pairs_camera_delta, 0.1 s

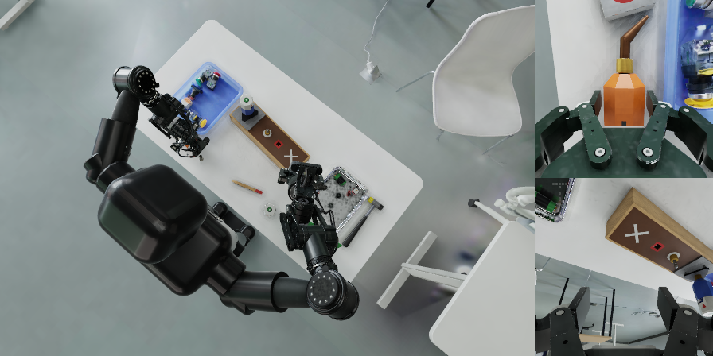R 110 -25 1061, 9 -41 91, -99 -16 2, 68. L -336 -160 1338, -19 2 98, 66 -74 14, 60. Camera 1316, 0 -18 -98

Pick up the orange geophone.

R: position x=-17 y=-10 z=+20 rotation rx=+4.6 ry=-0.6 rz=-6.1 grip=-26 | L: position x=+0 y=+0 z=+0 rotation rx=+0.0 ry=-0.1 rz=+0.0 grip=-42
